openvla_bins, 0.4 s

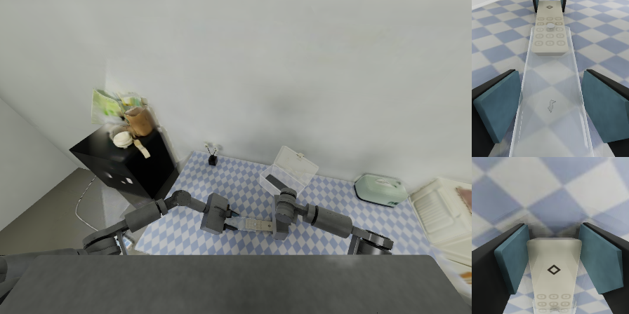R 177 316 727, 2 69 73, -11 72 -68, 44. L -7 297 737, 77 50 40, -12 73 -67, 54. Base. Camera 764, -1 -68 -73

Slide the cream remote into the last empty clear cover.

90 125 131 128 127 128 93 128 128 128 128 128 128 137 128 128 128
